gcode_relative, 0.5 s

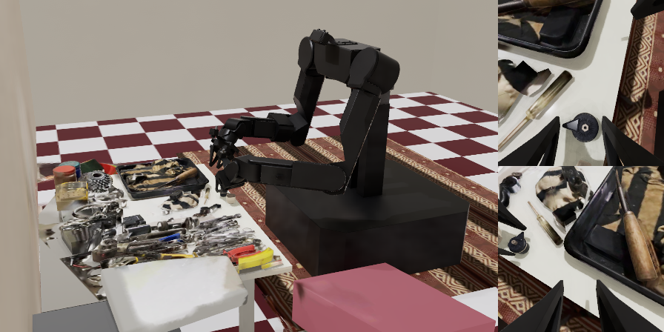R 420 -185 75, 60 37 -71, 51 -86 -1, 34. L 433 -53 32, 22 -66 -72, -95 -32 -1, 43. Camera 994 1746 803, -32 -88 -34, -94 34 0

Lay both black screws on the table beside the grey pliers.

T1 G91 G1 X0.1 Y0.2 Z-0.4 A0.0 B0.0 C0.0 S34.0
T2 G91 G1 X-0.4 Y-1.3 Z-0.4 A-0.1 B0.2 C0.1 S65.9
